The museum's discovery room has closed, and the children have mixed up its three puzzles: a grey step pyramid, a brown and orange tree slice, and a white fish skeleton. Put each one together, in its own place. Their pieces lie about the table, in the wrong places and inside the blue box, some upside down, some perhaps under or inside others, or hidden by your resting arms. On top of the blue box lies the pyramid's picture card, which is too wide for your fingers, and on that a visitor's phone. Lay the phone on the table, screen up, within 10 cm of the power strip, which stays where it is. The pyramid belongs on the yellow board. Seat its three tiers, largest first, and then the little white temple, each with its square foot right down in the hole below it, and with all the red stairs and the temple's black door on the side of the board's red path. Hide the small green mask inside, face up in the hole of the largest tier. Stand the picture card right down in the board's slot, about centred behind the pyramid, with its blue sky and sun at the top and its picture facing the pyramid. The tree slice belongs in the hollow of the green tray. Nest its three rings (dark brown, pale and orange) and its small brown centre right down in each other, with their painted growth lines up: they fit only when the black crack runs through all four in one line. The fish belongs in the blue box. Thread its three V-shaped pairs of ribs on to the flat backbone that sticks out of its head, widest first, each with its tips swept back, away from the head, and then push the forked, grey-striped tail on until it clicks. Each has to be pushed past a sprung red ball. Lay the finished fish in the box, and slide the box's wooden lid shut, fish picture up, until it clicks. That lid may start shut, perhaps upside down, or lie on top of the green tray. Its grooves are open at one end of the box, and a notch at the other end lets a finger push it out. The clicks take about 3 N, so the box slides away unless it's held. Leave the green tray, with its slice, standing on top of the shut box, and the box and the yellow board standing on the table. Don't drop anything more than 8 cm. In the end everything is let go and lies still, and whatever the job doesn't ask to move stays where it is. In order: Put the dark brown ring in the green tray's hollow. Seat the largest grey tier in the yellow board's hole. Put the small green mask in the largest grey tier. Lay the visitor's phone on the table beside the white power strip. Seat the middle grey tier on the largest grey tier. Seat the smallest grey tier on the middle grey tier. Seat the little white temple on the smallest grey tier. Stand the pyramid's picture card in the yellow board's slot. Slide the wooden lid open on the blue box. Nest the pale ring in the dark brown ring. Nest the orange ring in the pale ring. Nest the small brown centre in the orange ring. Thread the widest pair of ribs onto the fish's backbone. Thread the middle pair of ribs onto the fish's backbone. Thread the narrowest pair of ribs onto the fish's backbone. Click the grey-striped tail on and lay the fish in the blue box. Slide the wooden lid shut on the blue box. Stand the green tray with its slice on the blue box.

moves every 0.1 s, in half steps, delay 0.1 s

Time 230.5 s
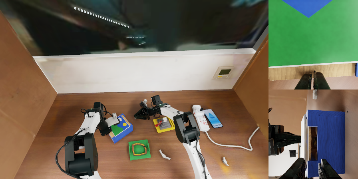C548 R494705370404520481517598512015 L452706343517598510550500413000

L515506517498498506500
L519504519498498506500
L525504523
L531504527
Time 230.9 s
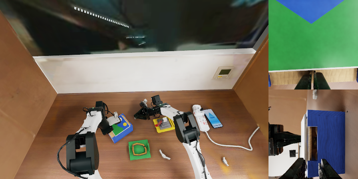C548 R494705370404520481518598512015 L453706344515598509550501414000

L535502526
L537502526
L537502526
L529502521
